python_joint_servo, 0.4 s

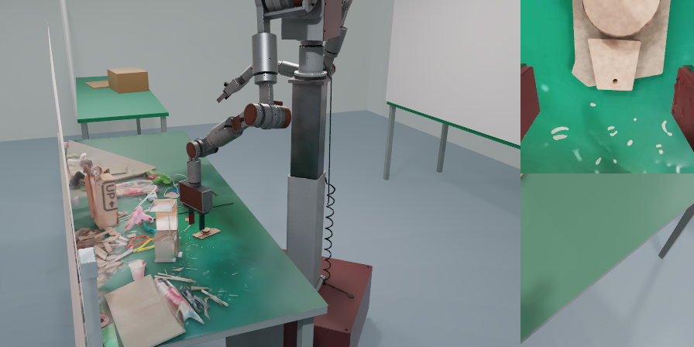R joints 109 -76 -87 -79 18 52 -9, 611 -422 346, 74 1 -68, 2 -100 1, 84. L joints -80 -71 118 -76 -14 59 91, 292 491 55, 0 0 -100, -90 43 0, 57. Torso joints 392. Base. Camera -546 1963 871, 34 -87 -34, -93 -37 0
right.servo_j([1.906, -1.330, -1.515, -1.381, 0.314, 0.912, -0.150])
right.gripper.move(0.084)
left.servo_j([-1.394, -1.236, 2.056, -1.328, -0.242, 1.021, 1.594])
left.gripper.move(0.057)
torso.move(0.392)
base.move(0.000, 0.000, 0.000)

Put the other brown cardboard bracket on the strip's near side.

left.servo_j([-1.438, -1.293, 2.026, -1.253, -0.192, 1.023, 1.602])
left.gripper.move(0.058)
base.move(0.000, 0.000, 0.002)
